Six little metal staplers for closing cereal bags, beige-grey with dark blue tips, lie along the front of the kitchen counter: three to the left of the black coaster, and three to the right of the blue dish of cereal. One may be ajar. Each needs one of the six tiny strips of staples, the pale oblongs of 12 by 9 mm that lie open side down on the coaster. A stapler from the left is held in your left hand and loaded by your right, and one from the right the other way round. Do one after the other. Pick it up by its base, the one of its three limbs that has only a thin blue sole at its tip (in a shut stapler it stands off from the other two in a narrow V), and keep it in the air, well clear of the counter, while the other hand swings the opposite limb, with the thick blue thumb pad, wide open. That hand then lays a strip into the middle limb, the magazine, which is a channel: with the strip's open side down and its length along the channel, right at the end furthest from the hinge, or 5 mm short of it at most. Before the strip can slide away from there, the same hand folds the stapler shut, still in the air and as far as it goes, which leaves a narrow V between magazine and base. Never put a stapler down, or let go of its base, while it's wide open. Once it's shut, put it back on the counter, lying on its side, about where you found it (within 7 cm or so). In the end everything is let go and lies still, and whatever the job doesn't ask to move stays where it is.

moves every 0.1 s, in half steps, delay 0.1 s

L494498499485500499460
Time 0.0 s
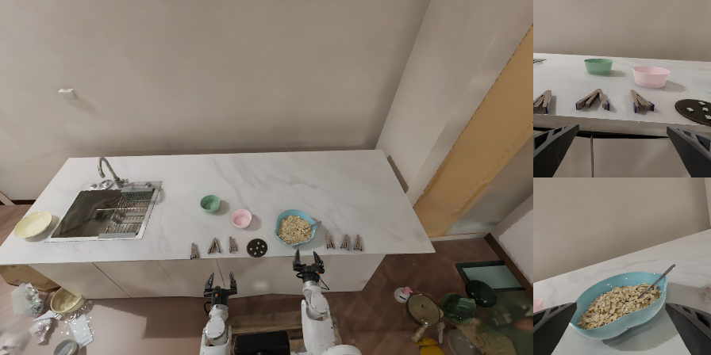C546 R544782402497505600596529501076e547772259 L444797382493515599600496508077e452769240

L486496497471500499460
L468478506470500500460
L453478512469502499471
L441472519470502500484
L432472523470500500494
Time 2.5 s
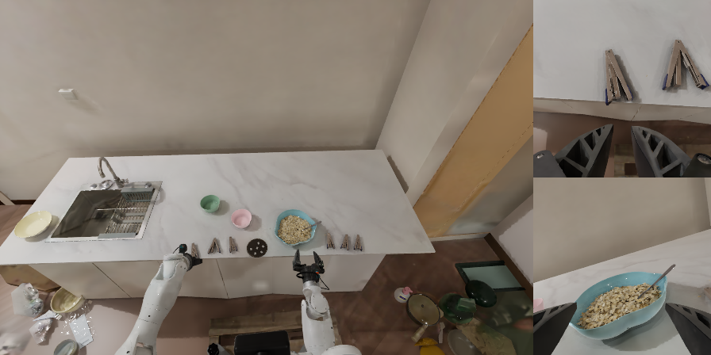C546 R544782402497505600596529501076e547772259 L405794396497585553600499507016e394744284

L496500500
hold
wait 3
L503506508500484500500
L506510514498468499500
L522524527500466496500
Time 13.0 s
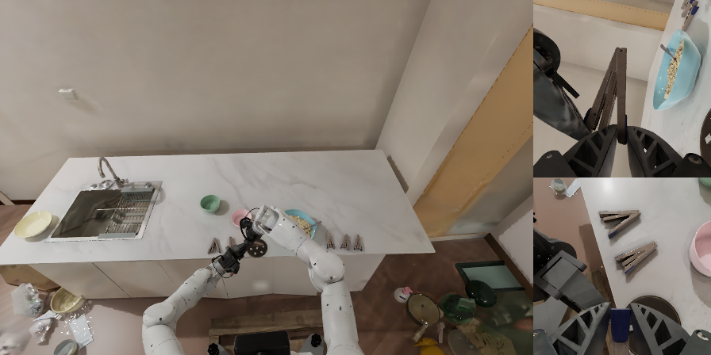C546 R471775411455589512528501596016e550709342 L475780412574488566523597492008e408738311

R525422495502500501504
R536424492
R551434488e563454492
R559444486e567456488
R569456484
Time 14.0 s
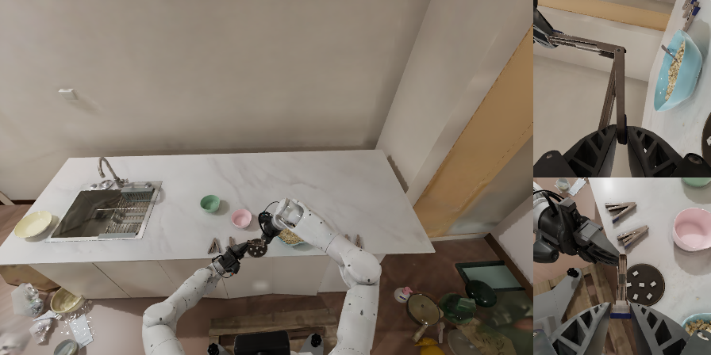C546 R493756405455589512528501596016e574698338 L475780412574487566524597493008e408738311

R548510491e537488481
R557520487e544492476
R548514491
R541522495
R541536495 L493502501
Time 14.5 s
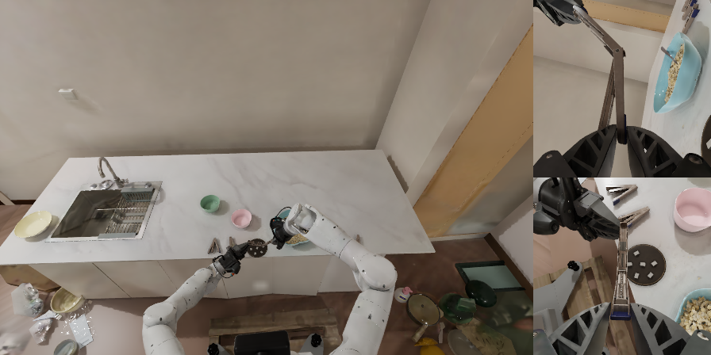C546 R504760401455588512527501596016e584697333 L476780412574487566524597492008e408738311

R539536494 L493502501
R531534493 L492500503
R524534497 L492500503
R519528499 L491500504
R514520498 L489500503
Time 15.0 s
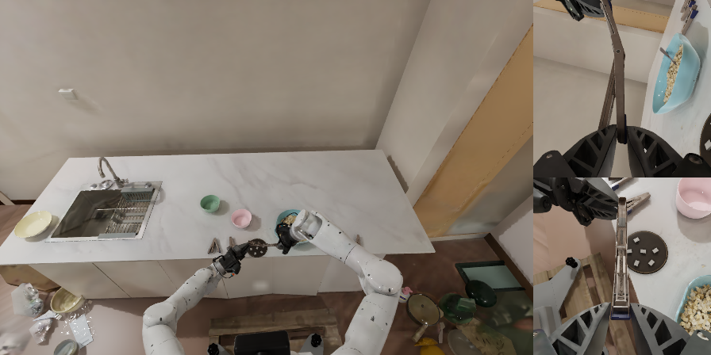C546 R510768400454588512527501596016e588700330 L477780412575488565523597492008e408738311

R509516500e501494498 L489498503
R509514500501500498514e500492500 L491498504
R508504502501500498510 L491496504
R509482500500500500505 L497496501
R513468498 L505496498
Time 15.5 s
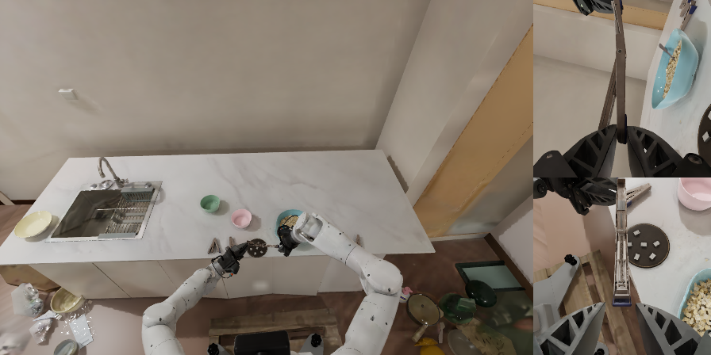C546 R512771399455588512528501596026e588700330 L475781412574488566523597492008e408738310

R511474501 L505496498
R505488503 L504498500
R502496501
hold
hold
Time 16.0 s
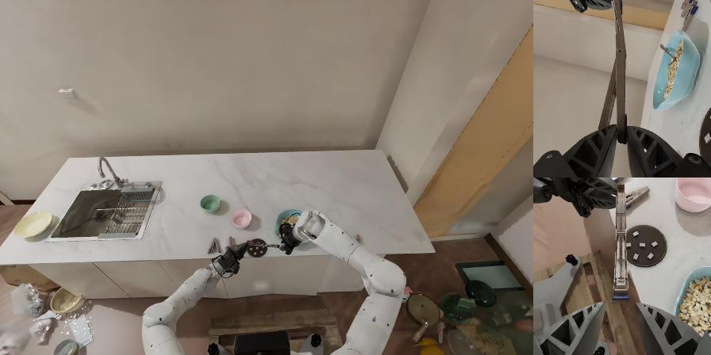C546 R513768399455588512528501596026e589698329 L475780412574488566523597492008e408738310

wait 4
R497470501502506501500 L485496494
R495440504502512501500 L469494490
R493438505504510502500 L468496492
R485470512504510502490 L456494488
R476494517501514503490 L440492480
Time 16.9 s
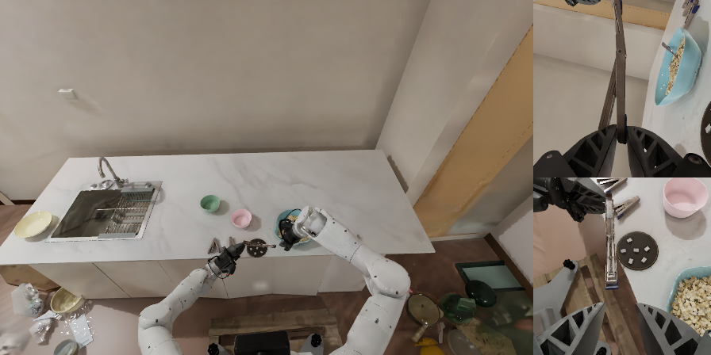C546 R512759400456588517535500594024e590696328 L470779411574487566524597492008e405736309

R472504515501512503494 L434494483
R471530516499510502500e478506516 L447494486498498499494
R467556519499510502500e472514519 L449492485499496497494
R471554516500508500500 L453494487
R472558510499506502500 L462498487499498497494
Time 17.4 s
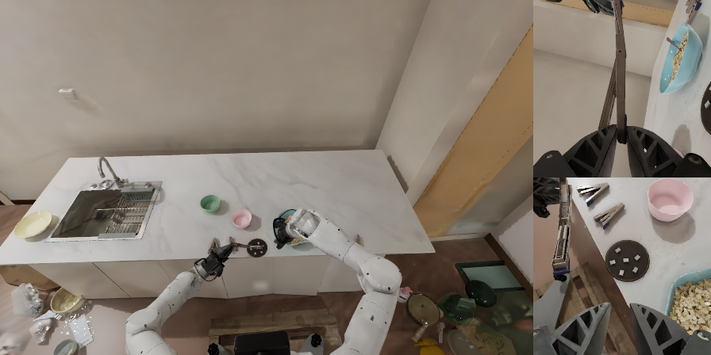C546 R506764405457587523545499589016e586699332 L456776407573486567525597493008e398733304

R473566513499508502500 L466498487497498496494
R477564509497506501500 L470502489497496496494
R476566508498506504500 L471500491
R476570512499508502500 L473498491499498497494
R479568505497506501500e471520512 L474498493499496497494e490504481
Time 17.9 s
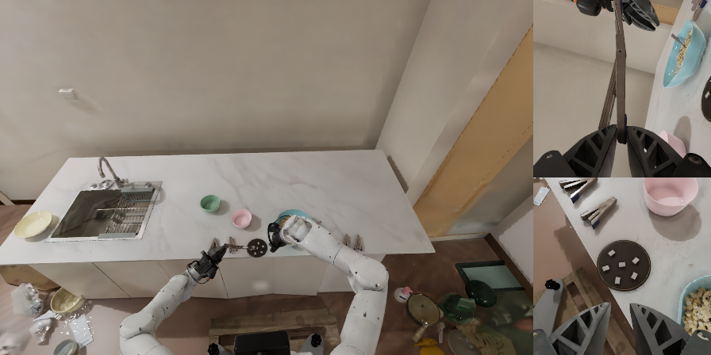C546 R501779410457587526550499586016e580706335 L448775405571485569528596493008e395732301

R477566506499506502500e469520511 L477500492e490504481
R482562513500506500500 L480500492497496496494
R481560506499506502500 L479500493
R488540501 L488502493
R489534499497504501500 L489500494499498497494
